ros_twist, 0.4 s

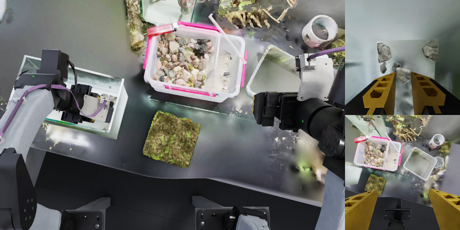R 272 -270 313, 49 1 -87, 2 -100 0, 93. L 315 155 37, 1 -41 -91, -97 23 -12, 24. Camera 134 -9 863, 20 -6 -98, -1 -100 6

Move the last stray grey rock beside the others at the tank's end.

right_twist: {linear: {x: 0.000, y: 0.000, z: 0.000}, angular: {x: 0.00, y: 0.00, z: 0.00}}
right_gripper: {position: 0.093}
left_twist: {linear: {x: 0.000, y: -0.001, z: 0.001}, angular: {x: 0.01, y: -0.01, z: -0.01}}
left_gripper: {position: 0.035}
